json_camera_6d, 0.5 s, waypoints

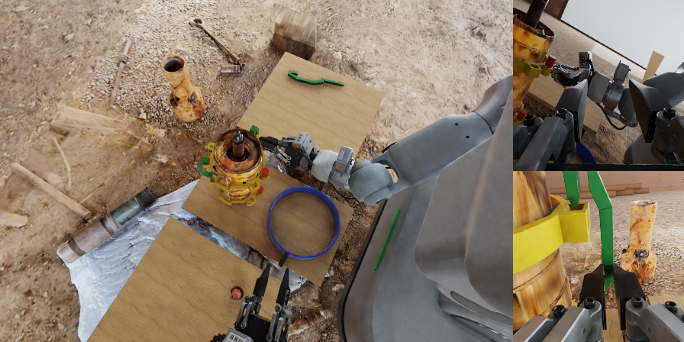R 6 -82 757, -88 -37 30, 46 -83 31, 9. L 36 180 516, 29 -91 30, 82 8 -56, 36. Camera 917, 0 -37 -93
{"right": {"position": [0.006, -0.082, 0.757], "rotation": [-0.138, -0.411, -0.901, 0.461, -0.832, 0.308], "gripper": 0.009}, "left": {"position": [0.036, 0.180, 0.516], "rotation": [-0.489, -0.412, -0.769, 0.822, 0.077, -0.564], "gripper": 0.036}}

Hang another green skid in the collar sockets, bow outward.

{"right": {"position": [0.006, -0.077, 0.770], "rotation": [-0.137, -0.412, -0.901, 0.459, -0.832, 0.311], "gripper": 0.000}, "left": {"position": [0.036, 0.180, 0.515], "rotation": [-0.490, -0.412, -0.768, 0.821, 0.077, -0.565], "gripper": 0.036}}
